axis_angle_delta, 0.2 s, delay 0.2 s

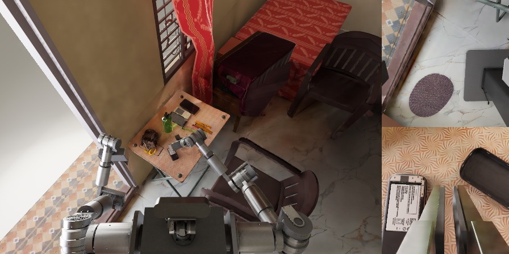R 611 59 71, 45 26 -85, 47 -88 -1, 5. L 462 410 94, 0 -2 -100, 0 -100 2, 80. Camera -117 -25 1389, 54 0 -84, -1 -100 0

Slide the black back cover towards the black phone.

right position: 5.2 -7.5 0.3; rotation: -0.51 0.81 0.27 7.3; gripper: 0.5
left position: 0.0 0.0 0.0
